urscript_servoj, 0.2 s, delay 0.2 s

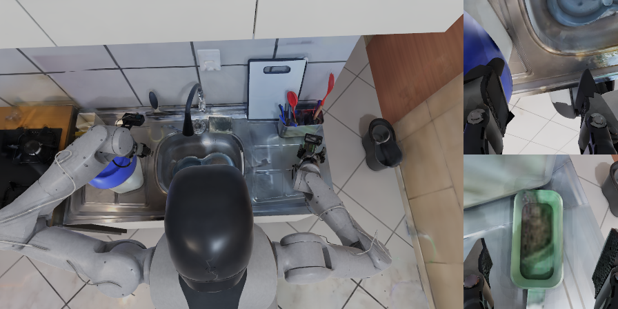R joints -95 -28 77 -117 -36 49 26, 441 -425 79, 76 -32 -56, -31 -94 11, 95. L joints -33 -21 13 -116 -14 35 -81, 383 267 279, 18 -7 -98, -18 -98 4, 57. Camera 43 -48 1237, 31 -1 -95, -4 -100 0
servoj([-1.6558, -0.4860, 1.3469, -2.0341, -0.6343, 0.8582, 0.4592]) # right
rq_move(54) # right
servoj([-0.5698, -0.3744, 0.2279, -2.0198, -0.2375, 0.6163, -1.4105]) # left
rq_move(134) # left

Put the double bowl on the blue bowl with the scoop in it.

rq_move(52) # right
servoj([-0.4938, -0.4134, 0.2267, -2.1099, -0.3136, 0.7724, -1.2841]) # left
rq_move(132) # left
